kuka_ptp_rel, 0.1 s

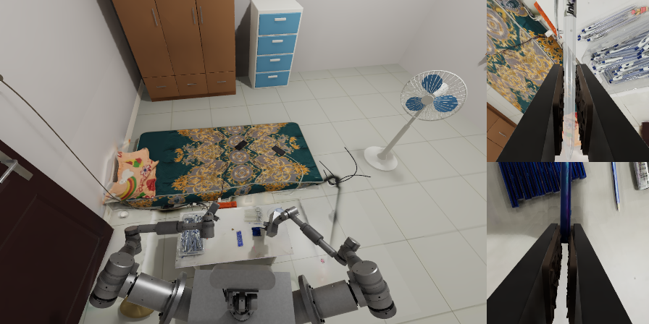R joints 131 -89 -126 -51 54 60 -47, 456 -165 43, 8 25 -96, 98 -22 3, 4. L joints 47 84 -32 -105 -18 98 35, 439 205 306, 46 12 -88, -80 49 -35, 7. Camera -87 4 1498, 62 1 -79, 3 -100 1

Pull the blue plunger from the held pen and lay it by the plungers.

R: PTP_REL {A1 2.93, A2 -1.51, A3 -2.92, A4 2.07, A5 0.08, A6 0.32, A7 -3.04}
R: GRIP(0.0)
L: GRIP(3.8)
